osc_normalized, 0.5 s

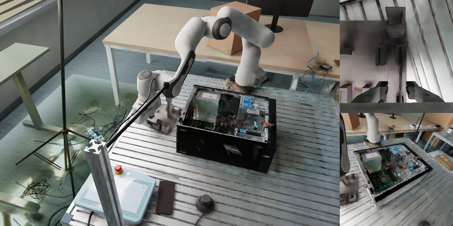R 736 -31 41, -1 1 -100, 93 37 0, 31. Camera 1258 901 988, -44 -62 -65, -82 58 0

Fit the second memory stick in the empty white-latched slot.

[-0.002, -0.001, -0.003, 0.000, 0.000, 0.000, 0.15]
